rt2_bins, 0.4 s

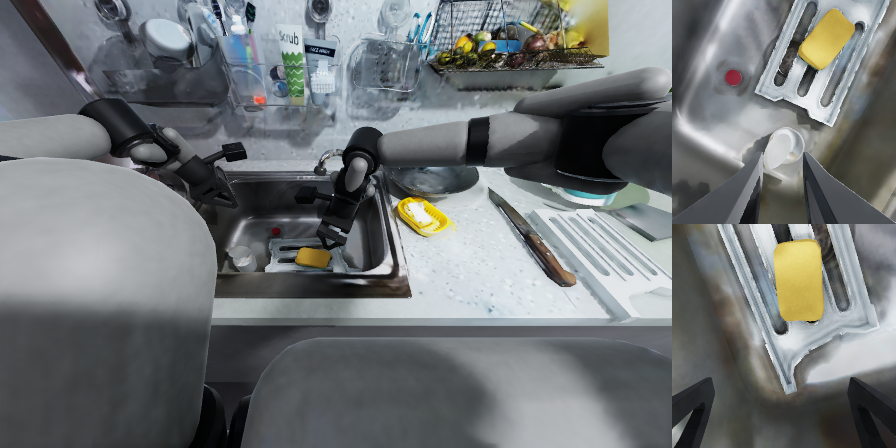R 444 71 16, 6 25 -97, 96 -29 -1, 86. L 484 316 91, 19 -36 -92, -88 -47 0, 26. Base. Camera 65 60 441, 70 1 -72, 0 -100 -1

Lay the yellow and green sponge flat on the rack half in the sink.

0 116 89 170 127 125 113 10 128 128 128 128 128 128 181 128 128 128
